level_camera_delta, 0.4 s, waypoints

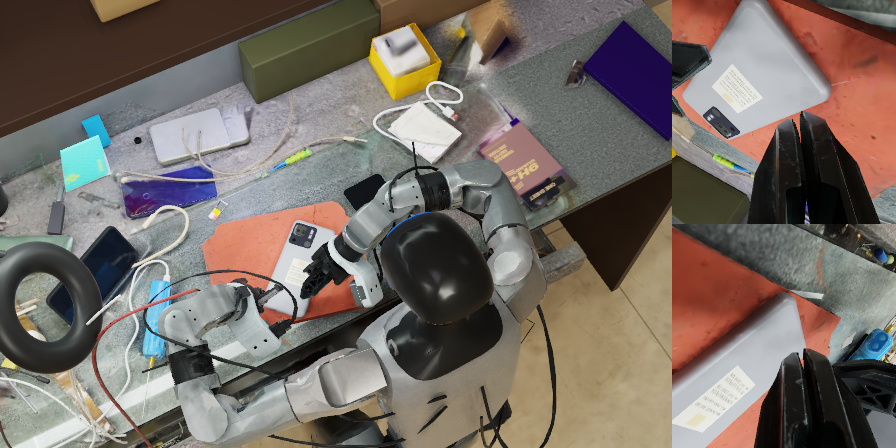R -48 1377 602, -59 73 -35, -43 -65 -63, 0. L -116 1373 593, 33 83 44, -79 50 -35, 0. Camera 1431, 0 88 47, 100 0 0

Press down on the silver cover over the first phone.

R491498495508492503500 L501499503502507505500
